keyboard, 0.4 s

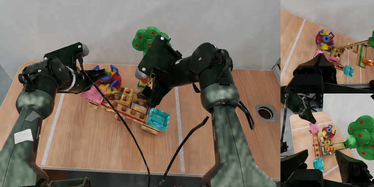R 23 479 378, -52 77 37, 45 -13 88, 79. L -156 524 410, 17 82 54, 95 -29 15, 0. Camera 712, 0 81 58, 100 0 0

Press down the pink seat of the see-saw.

L> a6 f17 w2
